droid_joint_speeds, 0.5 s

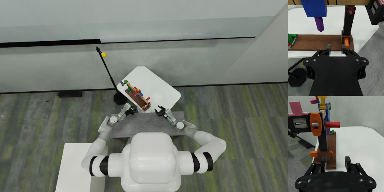R joints 22 41 -78 -72 43 -32 -4, 423 -101 112, 73 64 -25, 66 -75 0, 36. L joints -2 31 29 -79 -15 2 -24, 440 110 111, 59 -62 -52, -73 -68 -1, 25. Camera 37 14 1368, 38 0 -93, -4 -100 -2

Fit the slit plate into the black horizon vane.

[0.00, 0.01, 0.00, 0.00, 0.00, -0.01, 0.01, 0.47, 0.00, 0.00, 0.00, -0.01, 0.00, 0.00, 0.00, 0.64]
